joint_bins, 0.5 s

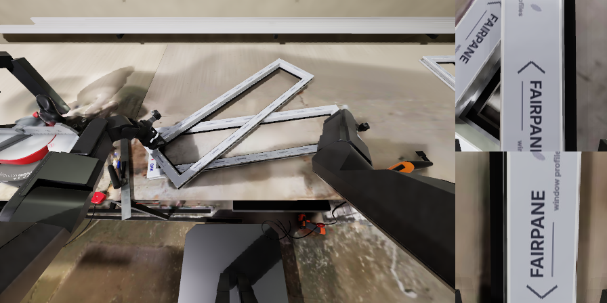R joints -43 7 -43 -33 5 -48 44, 596 -468 28, 6 -33 -94, -99 -17 0, 79. L joints 29 -31 -15 51 20 -54 -43, 610 332 65, 33 -34 -88, -72 -69 0, 79. Torso joints 20. Base. Camera 217 27 626, 50 0 -87, 0 -100 0

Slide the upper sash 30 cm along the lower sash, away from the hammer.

125 132 124 141 124 130 118 206 130 130 126 123 123 129 134 204 128 128 128 128
